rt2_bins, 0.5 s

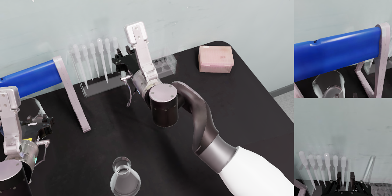R 721 -41 225, 96 10 -26, 10 -99 0, 20. L 625 232 152, 86 -12 -50, -14 -99 -1, 33. Camera 183 73 796, 53 -18 -83, -32 -95 0

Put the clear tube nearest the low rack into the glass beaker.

0 134 130 126 131 129 127 188 130 127 129 127 131 131 141
